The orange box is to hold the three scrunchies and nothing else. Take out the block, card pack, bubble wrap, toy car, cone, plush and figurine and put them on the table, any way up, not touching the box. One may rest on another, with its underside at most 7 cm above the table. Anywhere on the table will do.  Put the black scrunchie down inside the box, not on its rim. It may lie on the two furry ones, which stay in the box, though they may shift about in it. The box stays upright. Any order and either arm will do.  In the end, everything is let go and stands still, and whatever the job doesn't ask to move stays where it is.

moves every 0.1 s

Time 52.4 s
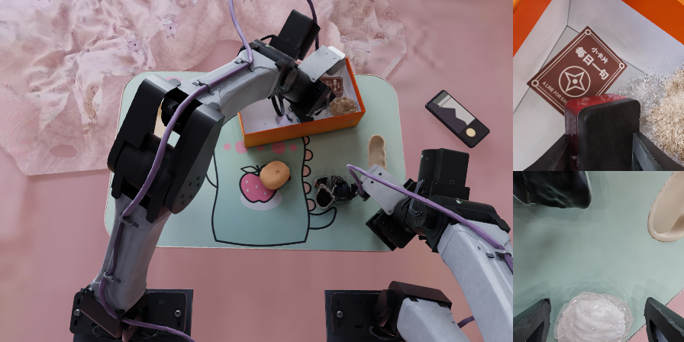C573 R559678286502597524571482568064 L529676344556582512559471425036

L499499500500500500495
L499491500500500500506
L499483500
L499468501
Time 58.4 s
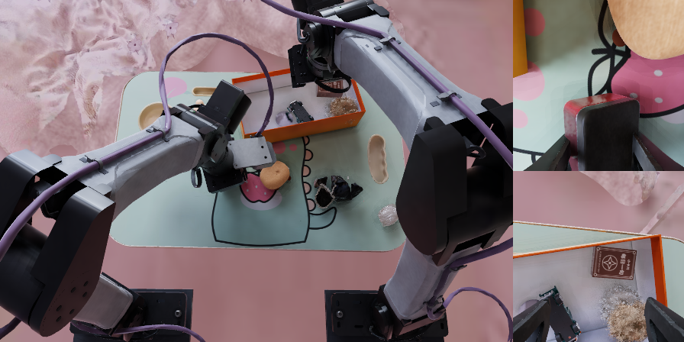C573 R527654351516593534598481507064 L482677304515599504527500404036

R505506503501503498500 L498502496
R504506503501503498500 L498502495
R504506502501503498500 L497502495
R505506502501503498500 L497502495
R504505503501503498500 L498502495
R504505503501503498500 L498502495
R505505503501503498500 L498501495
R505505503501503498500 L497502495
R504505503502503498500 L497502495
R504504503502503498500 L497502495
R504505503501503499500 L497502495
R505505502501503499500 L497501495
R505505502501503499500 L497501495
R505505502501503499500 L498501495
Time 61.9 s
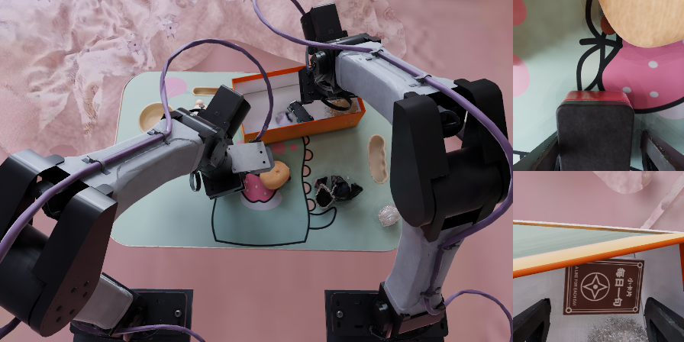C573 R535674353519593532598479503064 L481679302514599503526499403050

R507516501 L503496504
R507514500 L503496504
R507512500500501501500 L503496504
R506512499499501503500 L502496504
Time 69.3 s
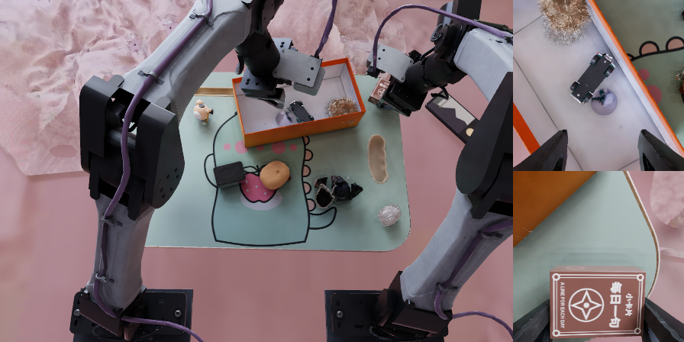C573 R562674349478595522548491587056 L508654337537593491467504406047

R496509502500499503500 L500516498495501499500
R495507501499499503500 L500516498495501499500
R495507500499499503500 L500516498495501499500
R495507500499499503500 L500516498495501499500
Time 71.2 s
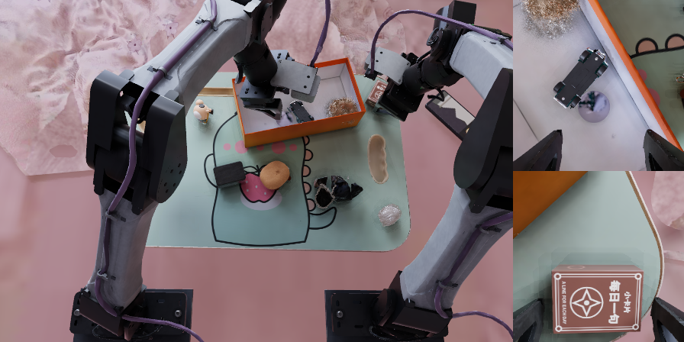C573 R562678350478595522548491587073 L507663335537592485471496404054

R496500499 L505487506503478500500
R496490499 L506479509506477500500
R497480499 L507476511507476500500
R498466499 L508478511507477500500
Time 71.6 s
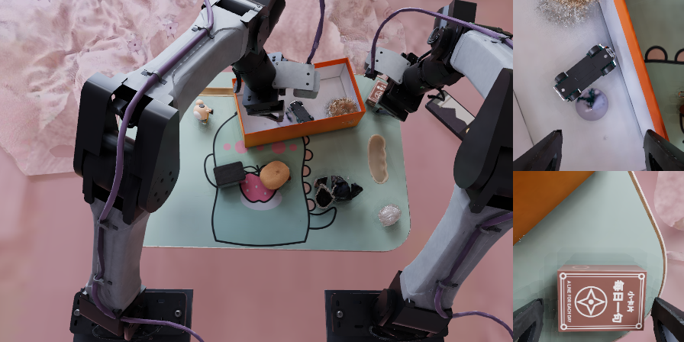C573 R562676349476595520548493588073 L507663335538592491491494401054

R499453500 L507482509506479501500
R499448499 L505484509506481501500
R499445497 L504483509506486500500
R499447495 L504482509506491500500
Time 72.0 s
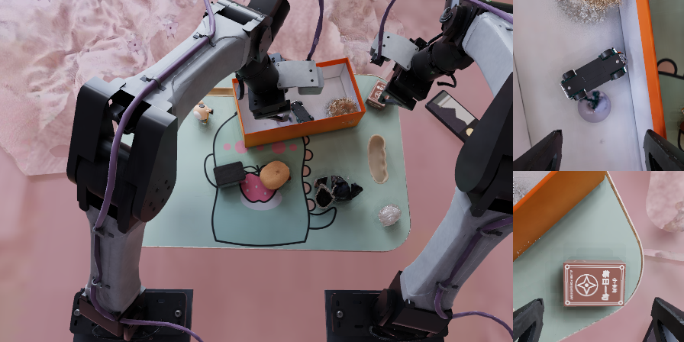C573 R562666350476595520548493588073 L508663335537593496506494400054

R499453494 L503481508506494500500
R499459493 L503481507506496500500
R499465493 L503481506506497500500
R499470494 L503481506507498499500
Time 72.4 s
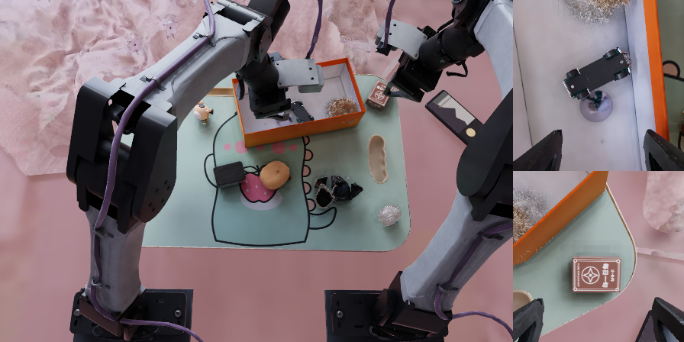C573 R562659349476595519548495588073 L508663335537593497508493401054

R501472493 L504481506507498499500
R503473493503500500500 L504481506507499499500
R505472494504500500500 L503481505506499500500
R505472494504500500500 L503481505506499500500
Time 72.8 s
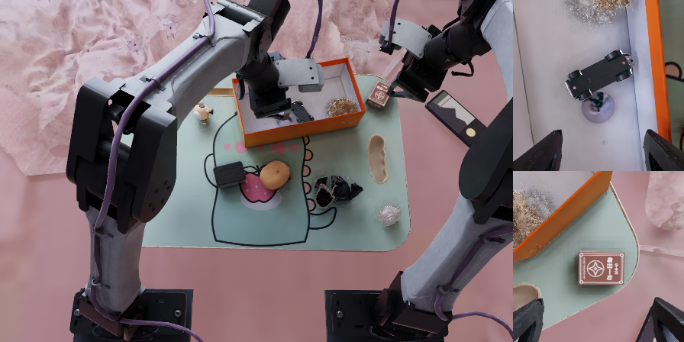C573 R563656348476595518548496587073 L508663336537593498508494401054

R504473494504499500500 L503481504506499500500
R503474494504499500500 L503481504506499500500
R502476496504499500500 L503481505506499500500
R501478498504499499500 L503481505506499500500
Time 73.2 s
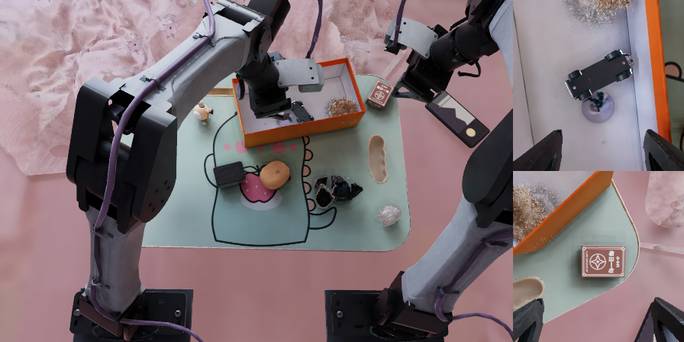C573 R564655346475595518548496587073 L508663336537593498508494401054

R500480499504499499500 L503481504506499500500
R500480499504499499500 L503481505506499500500
R500480500504499499500 L503481504506499500500
R500480500504500499500 L503481504506499500500
R500480500504500499500 L503481504506499500500
R500480500504500499500 L503481504506499500500
R500480500504500499500 L503481505506499500500
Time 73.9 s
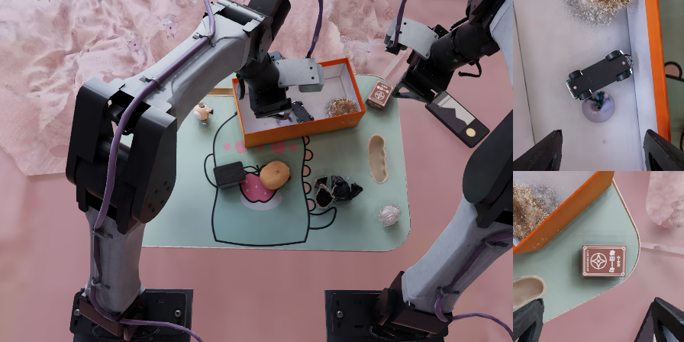C573 R564654346475595518548496588074 L508662336537593499508495400054

R500480500504500499500 L503482504505498499500
R500482500504500499500 L502487504504498499500
R500488500 L501492504503499500500
R500497500 L501494504
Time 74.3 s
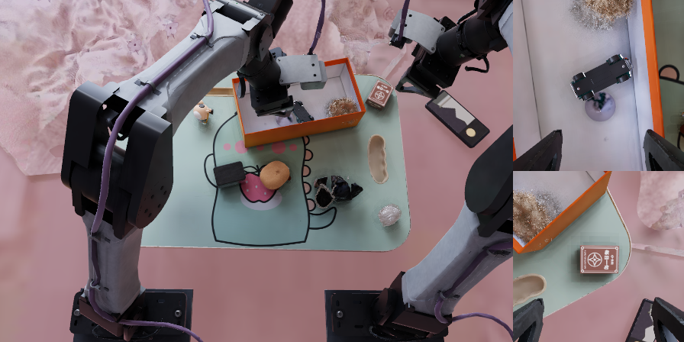C573 R564649346476594522548491587074 L508660336537593501509497400054

R500502499 L501494504
R500503500 L501494504
R500503500 L501494504
R500503500 L502494503
R500503500 L502494503
R500503500 L502494503
R500503500 L502494503
R500503500 L502494503
R500503500 L502494503
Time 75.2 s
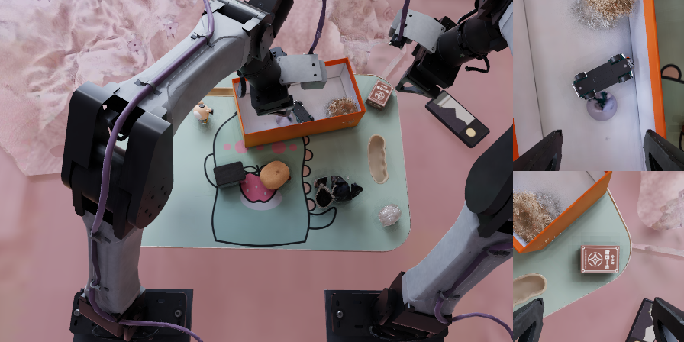C573 R564649346476594522548492587074 L508660336537593502509498400054

R500503500 L501495502
R500503500 L500496502
R500503500 L500498501
R500503500
R500503500
R500503500 L500510501
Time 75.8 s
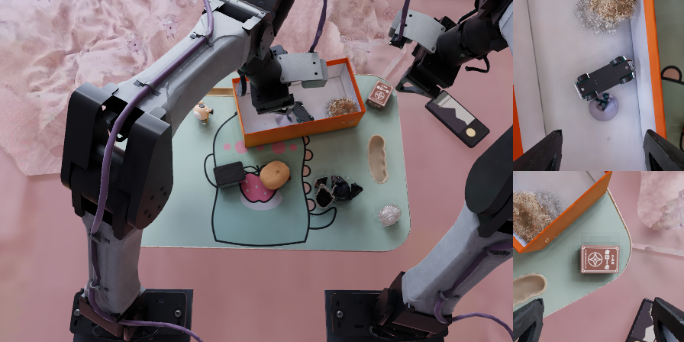C573 R564649346476594522548492587074 L509659337537593503509499400054

R500503500 L501521501
R500503500 L501533500
R500503500 L500540498
R500503500 L500534499
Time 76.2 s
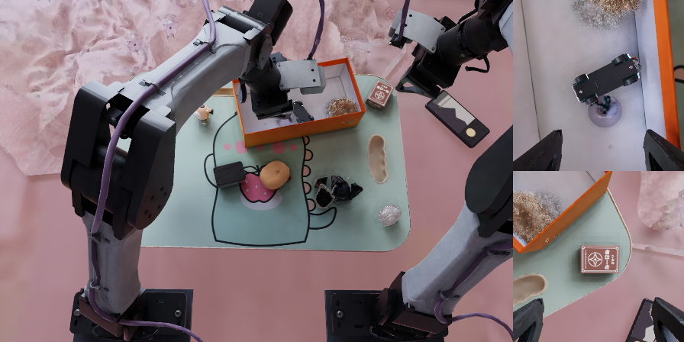C573 R564649346476594522548492587074 L509664337538593504509500400054

R500503500 L501533500
R500503500 L501534500499500500500
R500503500 L499536498
R500502500 L499537497496500501500
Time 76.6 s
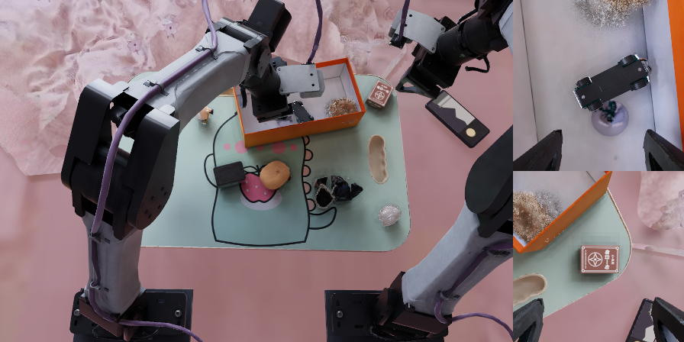C573 R564649346476594522548492587074 L509668338539592506509503400054

R500502500 L499536497496500501500
R500502500 L498536496496501502500
L497534494495501502500
L497533494495500502500
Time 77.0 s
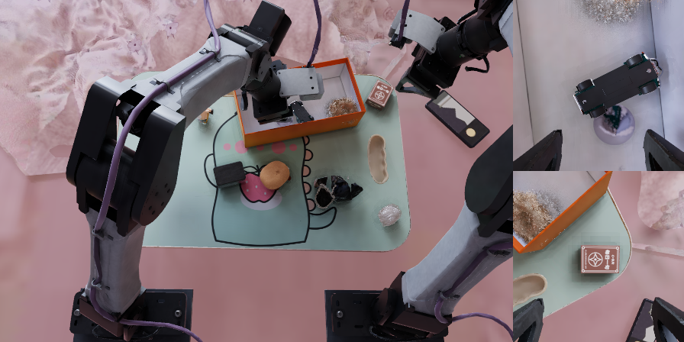C573 R564649346476595522548492587074 L510671339539592507509504400054

L497533493495500502500
L496533493495501502500
L497531494495500502500
L497529494495500502500
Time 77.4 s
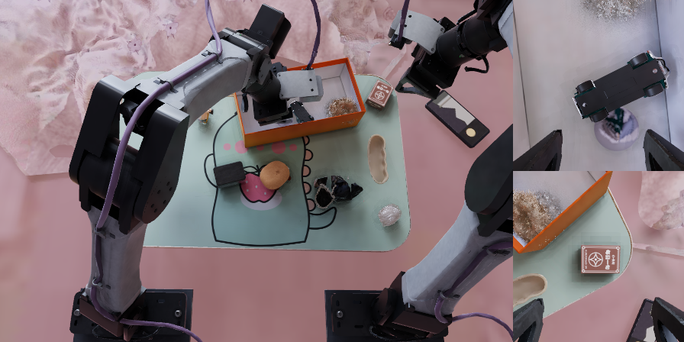C573 R564649346476595522548492587074 L510673339540592507509504401054

L497527494495501502500
L497526493494501502500
L496526492494500502500
L497524493495500502500
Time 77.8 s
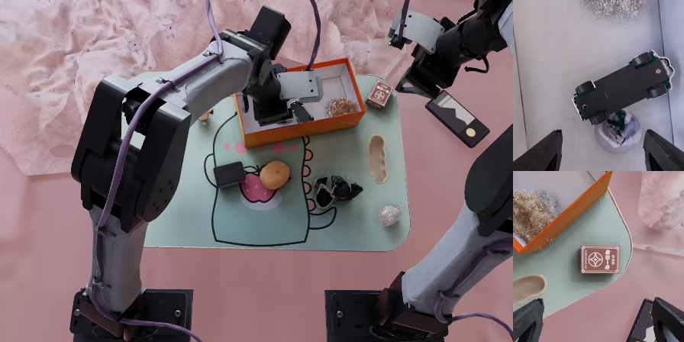C573 R564649346476595522548492587074 L510674339539592507509504400054

L497523493495501502500
L497523493495501502500
L497523493495501502500
L497523493495500502500
L497523493495500502500
L497520493495501502500
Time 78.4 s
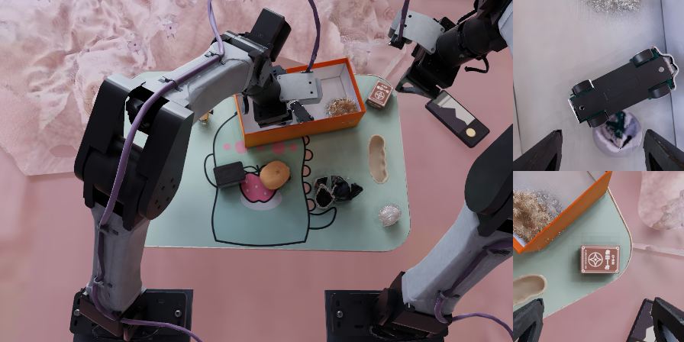C573 R564649346476595522548492587074 L510676339539592506509503400054

L497516494496501501500
L497515494496500501500
L497515494496500501500
L497515494496500501500
L497515494496500501500
L497515494496501501500
L497515494496501501500
L497515494496500501500
L498515494496500501500
L498515494496500501500
L497515494496501501500
L497515494496500501500
L497515494496500501500
L497515494496500501500
L497515494496501501500
L497515494496501501500
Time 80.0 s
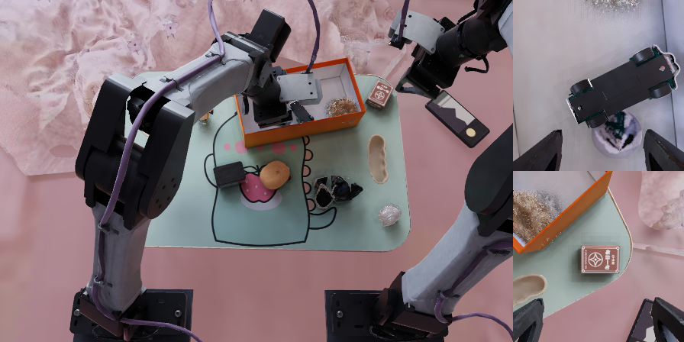C573 R564649346476595522548492587074 L510677339539592506509502400054

L498513494497501501500
L499510494
L498509495
L498509495
L498509496
L499509496
L498508496
L498508496
L499508496
L499508496
L498508496
L498508496
L498508496
L499508496
L499508496
L499508496
L499508496
L498510495
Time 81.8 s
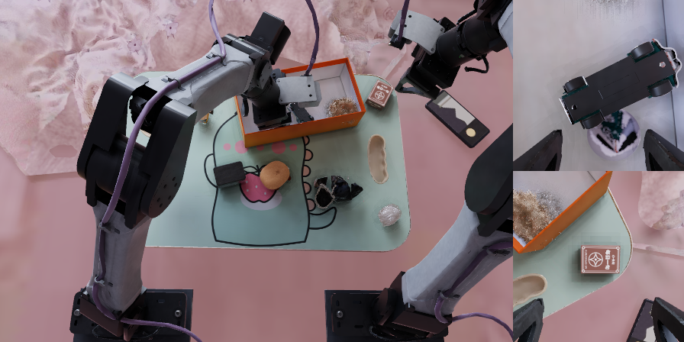C573 R564649346476595522548492587074 L509678338538592505509501400054

L498512495
L498512495
L499511495
L499509496
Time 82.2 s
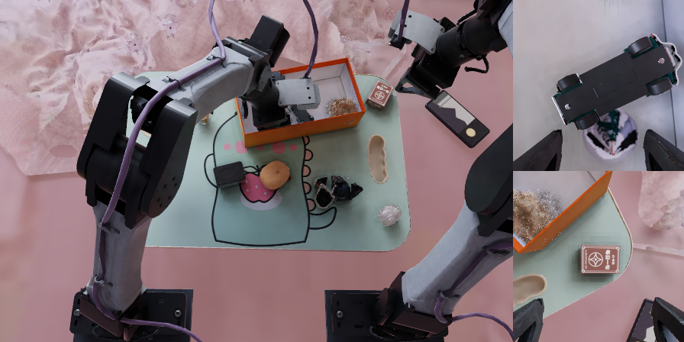C573 R564649346476595522548492587074 L509679337538592504509501400054

L499510496
L498510496
L498509496
L498510496
L498510496
L498509496
L498510496
L498509496
L498509496
L498510496
L498510496
L498509496
L498509496
L498509496
L498510496
L498510496
L498509496498500501495
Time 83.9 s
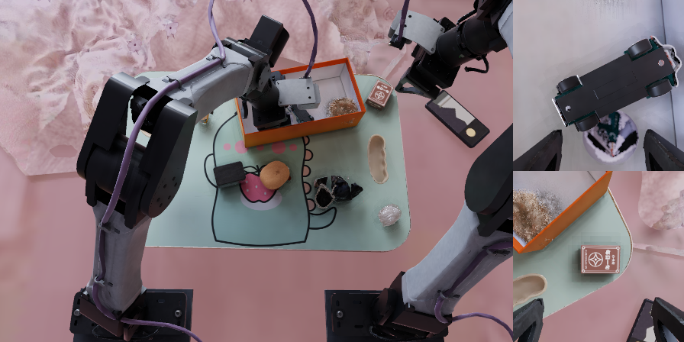C573 R564649346476595522548492587074 L510679337539592504509501400054

L498509496498500501495
L497509496498500502494
L497509497499500502494
L497509497499500502494
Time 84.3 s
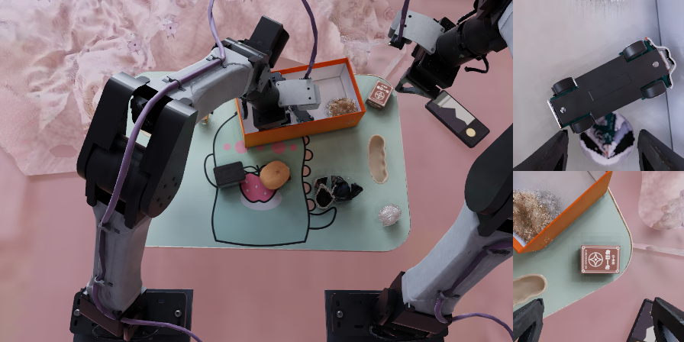C573 R564649346476595522548492587074 L510679337540592503509500400045

L497509498499500502494
L496509499500499503494
L496509499500499503494
L496509499500499503494
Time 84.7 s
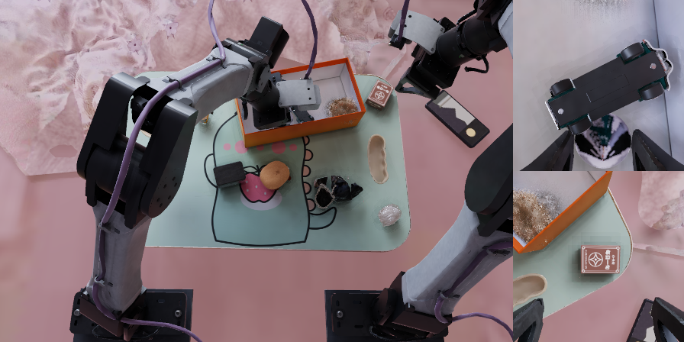C573 R564649346476595522548492587074 L510679337541591503508499400038

L495509499500500503494
L495509499500500503494
L495509499500500503495
L495509499500499503507
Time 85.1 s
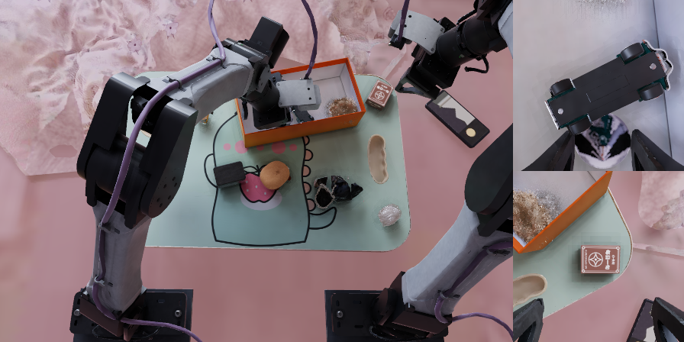C573 R564649346476595522548492587074 L510679337541591503508499400037

L495509499500499503500
L495509499500499503500
L495509499500499503500
L495509499500500503500
L495509499500500503500
L495509499500500503500
L495509499500499503500
L495509499500499503500
L495500499500499503500
L494492499500499503500
L493477498500500503500
L491463498500500503500
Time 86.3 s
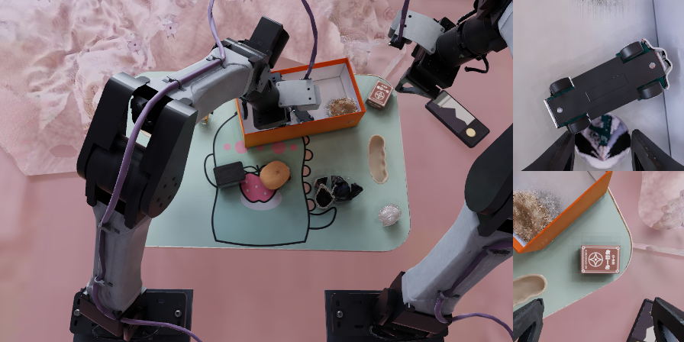C573 R564649346476595522548492587074 L510679336539592501509498400037

L492458499
L494446501
L495439502504502500500
L493435501503503500500
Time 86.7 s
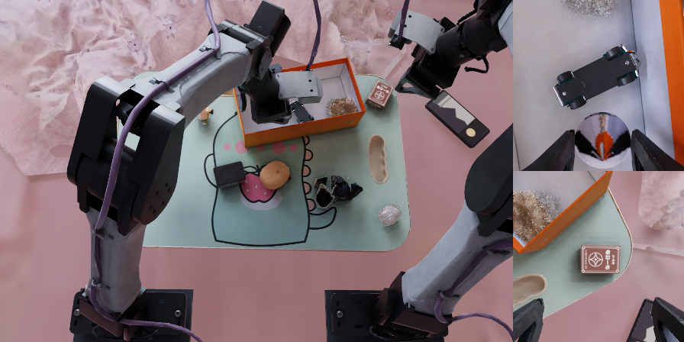C573 R564649346476595522548492587074 L509669335538593500508497400037

L493447500503503500500
R492500499498503500495 L481456493502504500500
R484500498497505499495 L469463486501506501500
R478500496496508498494 L461462482501507500500
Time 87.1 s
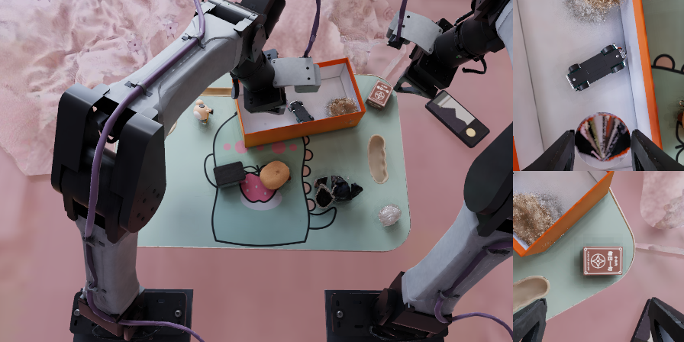C573 R562650346476595520550494586069 L504658334537593500505499400037

R469498495494511497494 L457469479501508500500
R465493495495514496494 L457478475501509499500
R465488496496517495494 L458487473500510499500
R476487496498515495494 L470491479501509498500
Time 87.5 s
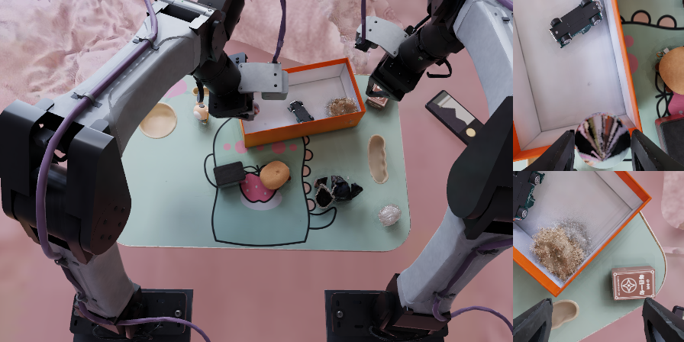C573 R550653344479597513557501582060 L490655328536593498499498400037

R477485497498516495494 L471493482502509498500
R475486497497518494494 L471496481502510497500
R468486495496519494495 L465498479502510497500
R474486496498515495500 L473494486503508497500
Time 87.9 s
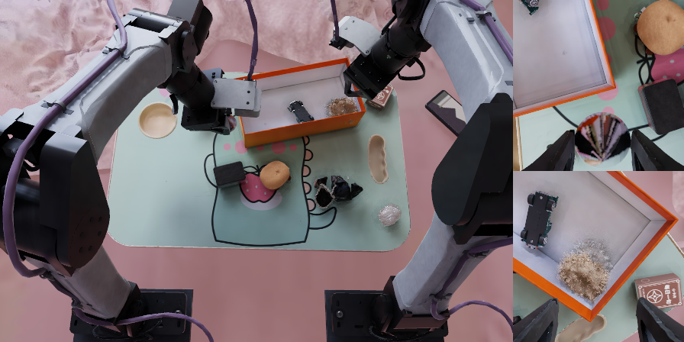C573 R540653342484598509567504574053 L480658323535593494493496400037

R474485496498516495500 L482504490504508497500
R473484497497518494500 L489515492504509497500
R469484498496520494500 L489527491503509497500
R462492496495519494500 L492527496503507497500
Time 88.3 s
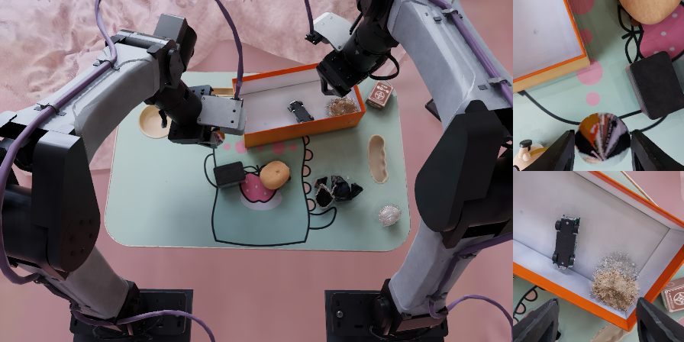C573 R531651341488599508575504566052 L475664319535593492486496401037

R466504495493519494500 L496525503504505496500
R474511493492519494500 L501522505503503497500
R483508496494516495500 L502518504502502497500
R490507499498512496500 L502514503501501497500
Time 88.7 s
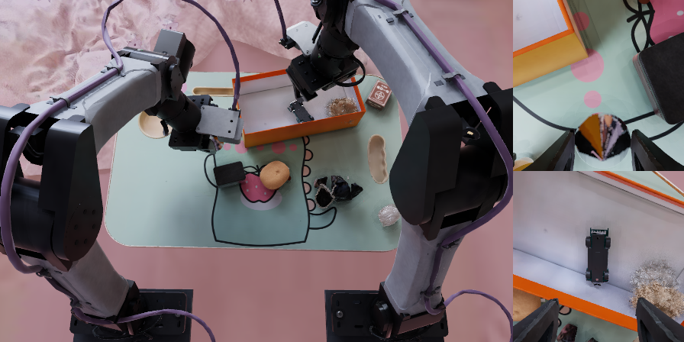C573 R520655339492600500584507553052 L474672320536593493483500401037

R495506502501508496500 L502511502
R496508503502505497500 L501510500
R496511502502503497500 L501509499
R497509502501502497500 L501507498
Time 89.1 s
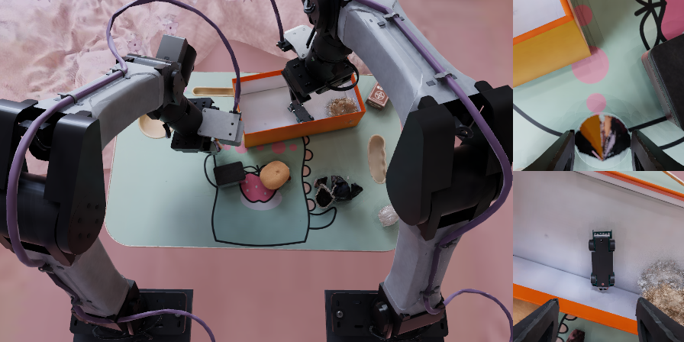C573 R519657338493600500587506549052 L474676320536593495483501401037

R498505504502501497500 L501506499
R499502504502501498500 L501507499
R499501504502501498500 L501506499
R500501503502501498500 L501506498
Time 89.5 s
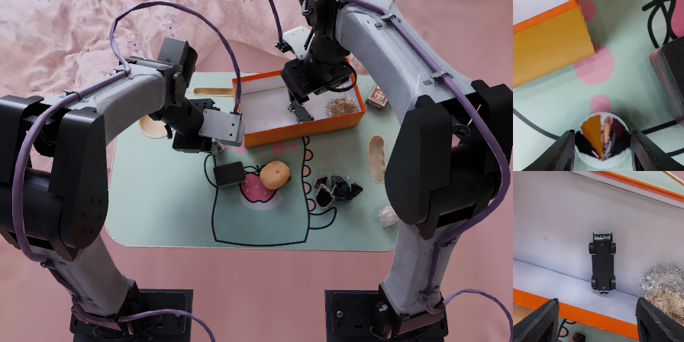C573 R518658339493600501587506549052 L475678321536593495483502402037

R500501502 L501506498
R500501502 L501504497
L501503497
R500500502 L501501496
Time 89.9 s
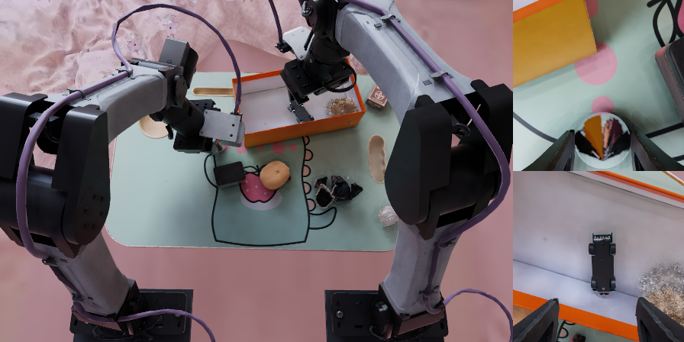C573 R518658339493600501587506549052 L475679321536593495483502402037

R500500502 L500500496
R500499502 L500500496
L500500495497501498500
L500501495497501498500
L500500496497500498500
L500500496
